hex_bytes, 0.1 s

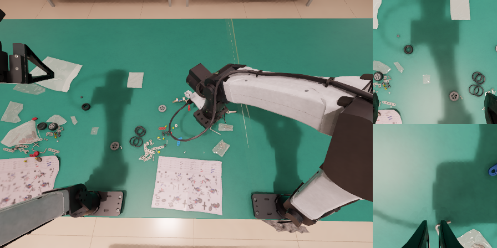R 73 515 230, -4 100 4, 76 0 65, 12. L -348 242 224, 2 89 46, 100 0 -4, 98. Camera 556, -1 92 39, 100 1 0

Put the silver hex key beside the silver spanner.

7BA7EF83D81E7D7774D38800800800800800800000
